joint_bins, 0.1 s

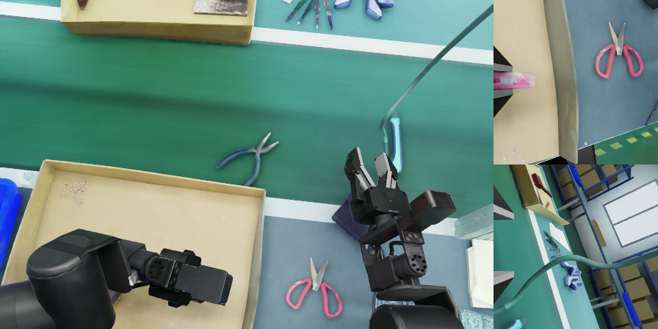R joints 20 -6 5 -113 -26 8 0, 449 -178 149, 97 18 -18, 9 -92 -39, 52. L joints -15 58 -63 -140 -9 52 -45, 200 91 71, -4 -44 -90, -99 14 -3, 18. Camera 155 11 860, 34 4 -94, 11 -99 0

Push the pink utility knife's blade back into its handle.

127 127 137 121 110 138 112 63 115 130 122 141 121 95 110 0
